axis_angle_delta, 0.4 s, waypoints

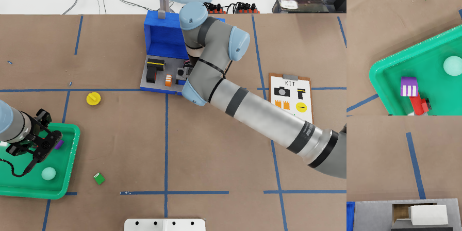R 629 -141 62, -3 -22 -98, -99 15 -1, 82. L 367 387 152, 13 22 -97, -87 50 0, 52. Camera 186 -24 821, 35 0 -94, 0 -100 0

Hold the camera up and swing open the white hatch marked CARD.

right position: -0.1 -0.3 -0.6; rotation: -0.36 0.05 0.93 0.6; gripper: 8.2
left position: 0.0 0.0 0.0; rotation: 0.31 -0.57 -0.76 0.4; gripper: 5.2
